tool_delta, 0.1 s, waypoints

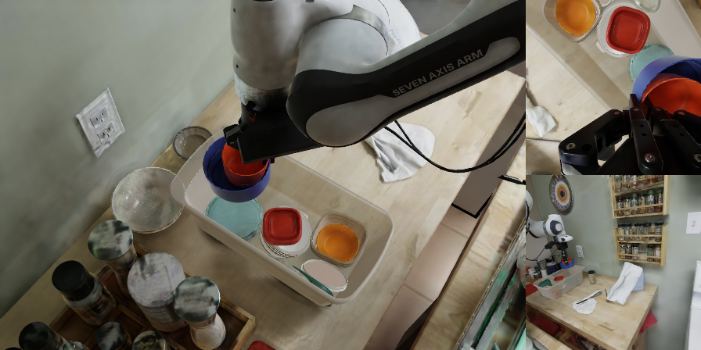R 8 678 453, -1 100 3, -97 0 -24, 8. Camera 869, 0 85 52, 100 0 0

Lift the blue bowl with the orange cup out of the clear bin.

R500506498500504498492
